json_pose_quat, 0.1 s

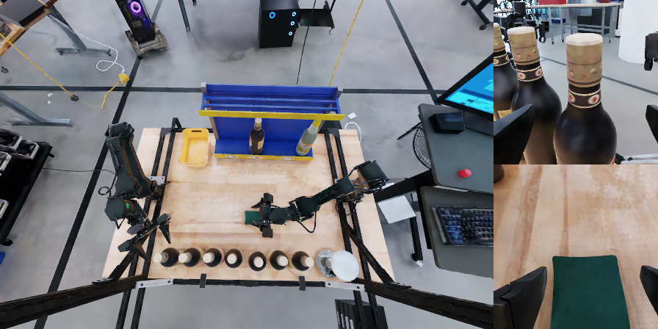R -106 -19 51, 4 82 -58, 100 -4 2, 67. L -249 316 198, -76 -63 -17, -63 77 -2, 79. Camera -252 7 929, 41 1 -91, 2 -100 0
{"right": {"position": [-0.106, -0.019, 0.051], "rotation": [0.315, -0.636, -0.619, -0.336], "gripper": 0.067}, "left": {"position": [-0.249, 0.316, 0.198], "rotation": [0.604, 0.252, -0.722, 0.222], "gripper": 0.079}}

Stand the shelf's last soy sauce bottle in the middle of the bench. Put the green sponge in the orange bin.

{"right": {"position": [-0.066, -0.032, 0.103], "rotation": [0.304, -0.677, -0.537, -0.400], "gripper": 0.068}, "left": {"position": [-0.213, 0.314, 0.195], "rotation": [0.566, 0.280, -0.740, 0.230]}}
